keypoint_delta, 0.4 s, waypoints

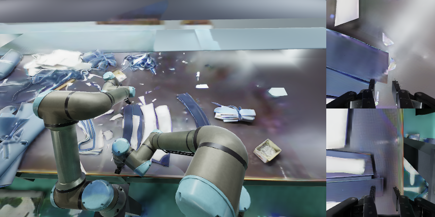R -274 862 272, -25 97 4, -14 0 -99, 31. L -317 859 813, 23 97 13, -50 0 87, 31. Camera 915, -1 76 65, 100 2 0

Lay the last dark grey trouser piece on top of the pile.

R502517504499500495500500504 L499520503503499495498499503
